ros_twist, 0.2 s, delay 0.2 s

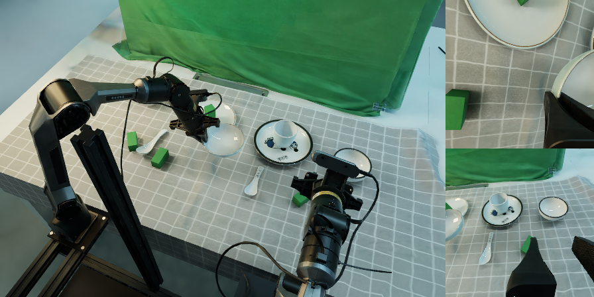R 232 -284 218, 81 4 -58, 1 -100 -6, 48. L 336 72 99, 20 -23 -95, 19 -94 27, 6. Camera -255 -230 875, 58 23 -78, 38 -92 0

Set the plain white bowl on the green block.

right_twist: {linear: {x: 0.000, y: 0.000, z: 0.000}, angular: {x: 0.00, y: 0.00, z: 0.00}}
right_gripper: {position: 0.049}
left_twist: {linear: {x: 0.181, y: 0.143, z: 0.067}, angular: {x: 0.01, y: -0.01, z: 0.44}}
left_gripper: {position: 0.000}
